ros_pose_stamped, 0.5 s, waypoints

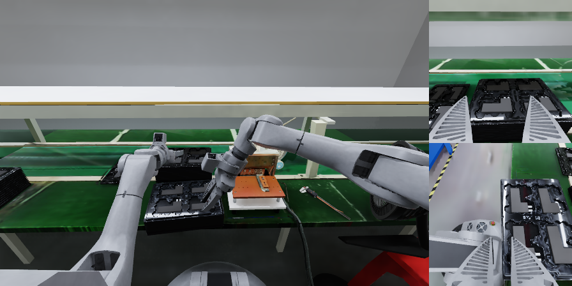R 242 56 146, -6 47 -88, 99 12 0, 36. L 520 249 211, 91 3 -42, 3 -100 -1, 119. Base. Camera -240 27 657, 89 -1 -46, 0 -100 1
right_pose: {position: {x: 0.2422, y: 0.0560, z: 0.1462}, orientation: {x: -0.642, y: -0.727, z: -0.161, w: 0.181}}
right_gripper: {position: 0.0359}
left_pose: {position: {x: 0.5199, y: 0.2486, z: 0.2114}, orientation: {x: -0.843, y: -0.009, z: -0.537, w: 0.013}}
left_gripper: {position: 0.1192}
base: {forward: 0.0000, left: 0.0000, turn_left: 0.000}

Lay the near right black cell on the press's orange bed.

right_pose: {position: {x: 0.2422, y: 0.0560, z: 0.1462}, orientation: {x: -0.643, y: -0.727, z: -0.161, w: 0.180}}
right_gripper: {position: 0.0377}
base: {forward: 0.0252, left: 0.0033, turn_left: 0.000}
